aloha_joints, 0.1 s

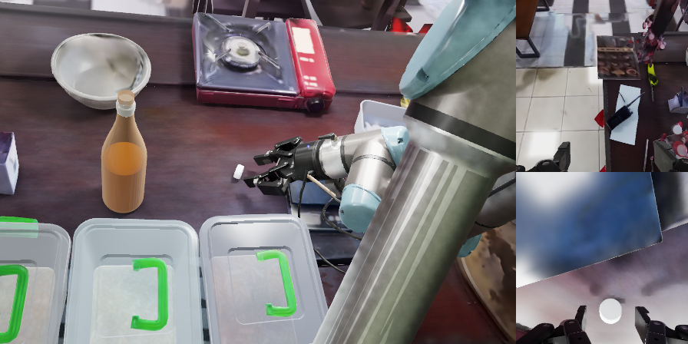R joints 62 -50 123 -164 -45 -89, 585 -278 36, 34 62 -71, -87 49 0, 56. L joints 108 -113 107 -111 -98 -163, 380 555 510, 46 0 -89, -1 -100 0, 88. Camera -1 -2 860, 56 -27 -79, -16 -96 22
[1.887, -1.971, 1.871, -1.931, -1.719, -2.846, 1.00, 1.077, -0.875, 2.146, -2.858, -0.789, -1.547, 0.64]

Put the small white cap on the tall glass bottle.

[1.887, -1.971, 1.871, -1.931, -1.719, -2.846, 1.00, 1.103, -0.829, 2.131, -2.915, -0.790, -1.510, 0.54]
